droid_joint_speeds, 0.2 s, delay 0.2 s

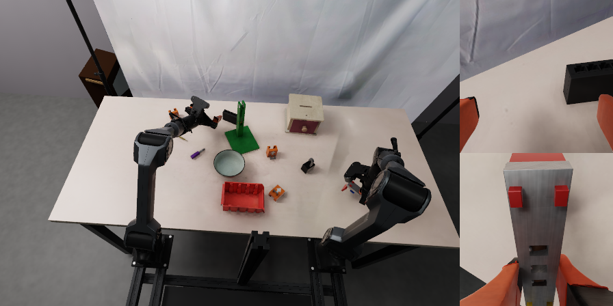R joints -30 94 -49 -16 54 -73, 193 -464 83, -15 -17 -97, 77 -64 0, 28. L joints -9 136 -85 58 -28 -41, 588 140 70, 75 -48 -45, -55 -84 -2, 99. Camera -193 48 943, 54 0 -84, 2 -100 2

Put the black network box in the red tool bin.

[0.00, 0.00, 0.00, 0.00, 0.00, 0.00, 1.00, 0.04, 0.16, -0.23, 0.35, -0.28, -0.18, 0.00]
